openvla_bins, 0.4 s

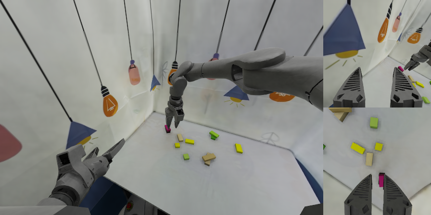R 72 130 755, -2 77 64, -97 14 -20, 43. L -233 172 504, 0 -19 98, 94 -32 -7, 119. Base. Camera 588, -1 -84 -55

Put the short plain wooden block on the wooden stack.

155 141 108 115 140 134 90 128 128 128 128 128 128 253 128 128 128
